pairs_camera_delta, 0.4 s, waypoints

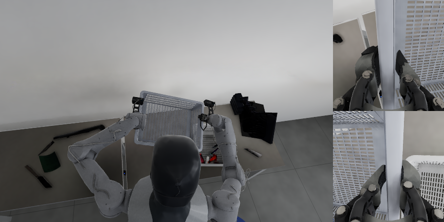R 235 40 1385, -39 -12 91, 89 21 41, 13. L -176 31 1257, -8 -8 99, 99 13 9, 14. Camera 1428, 2 -53 -85

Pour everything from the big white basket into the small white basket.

R: position x=-75 y=+36 z=+28 rotation rx=-6.4 ry=+1.3 rz=-10.6 grip=-13 | L: position x=-75 y=+96 z=+41 rotation rx=-5.9 ry=+1.5 rz=-10.5 grip=-14
